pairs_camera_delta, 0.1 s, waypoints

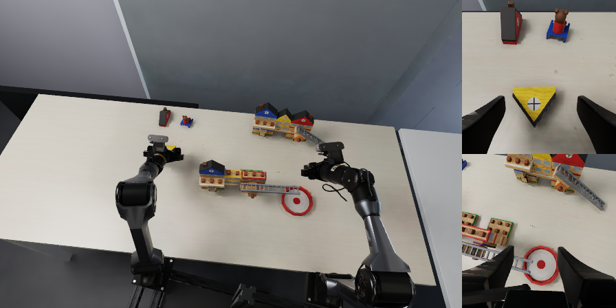R 287 47 924, -21 -11 97, 98 -3 21, 56. L -273 -20 1170, 6 -32 95, 100 9 -3, 87. Camera 1056, 3 -51 -86

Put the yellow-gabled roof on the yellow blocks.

R: position x=+0 y=-1 z=+0 rotation rx=-0.3 ry=+0.0 rz=-0.3 grip=+1 | L: position x=-7 y=-4 z=-2 rotation rx=+0.3 ry=-0.2 rz=-0.4 grip=-1
